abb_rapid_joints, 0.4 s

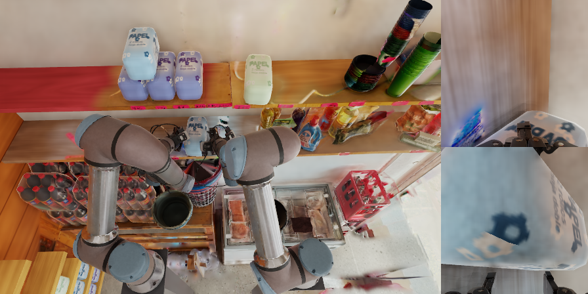R joints 108 -48 116 -213 -86 104, 626 51 54, 75 30 -58, 62 -4 78, 52. L joints 67 -53 129 -219 -88 79, 632 191 62, 75 -28 -60, 61 -5 79, 0. Camera -160 0 1096, 57 0 -82, -2 -100 -1
T_ROB_R: MoveAbsJ [107.8,-47.6,116.0,-213.0,-86.0,103.9], vmax, fine, tool0;
T_ROB_R: g_MoveTo 52.4;
T_ROB_L: MoveAbsJ [67.1,-53.0,128.6,-219.0,-87.5,79.2], vmax, fine, tool0;
T_ROB_L: g_MoveTo 0.1;

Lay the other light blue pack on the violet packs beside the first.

T_ROB_R: MoveAbsJ [108.4,-47.1,115.1,-212.8,-86.5,104.3], vmax, fine, tool0;
T_ROB_R: g_MoveTo 52.5;
T_ROB_L: MoveAbsJ [66.4,-52.7,128.4,-219.1,-87.0,78.8], vmax, fine, tool0;
T_ROB_L: g_MoveTo 0.0;
